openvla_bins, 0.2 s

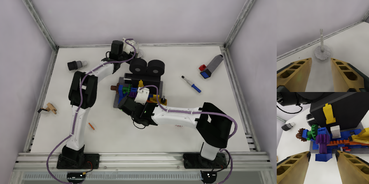R -18 46 947, -14 -32 94, 93 29 24, 58. L -40 -239 1130, 46 -41 79, 85 47 -25, 44. Camera 966, -2 -49 -87

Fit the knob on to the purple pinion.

128 128 128 128 128 128 161 131 128 129 128 128 128 119
